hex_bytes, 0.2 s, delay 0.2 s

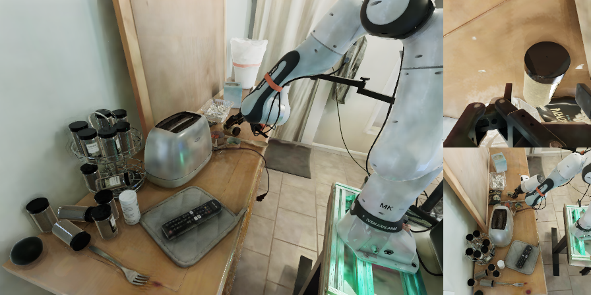R 79 463 913, -41 79 46, -76 -1 -65, 72. Camera 795, 3 54 84, 100 -5 0

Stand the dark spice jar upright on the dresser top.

80C7FE8038068007F32EE
